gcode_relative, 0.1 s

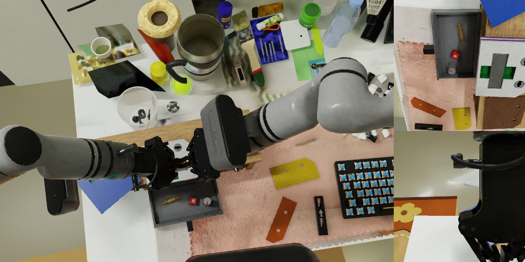R 281 31 235, -3 62 -78, 100 6 1, 5. L 280 51 231, 4 -60 -80, 100 6 0, 5. Camera 126 36 989, 27 -4 -96, -14 -99 0

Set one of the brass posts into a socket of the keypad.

T1 G91 G1 X0.0 Y0.0 Z0.0 A0.0 B0.0 C0.0 S0.0
T2 G91 G1 X0.0 Y0.0 Z0.0 A0.0 B0.0 C0.0 S18.6
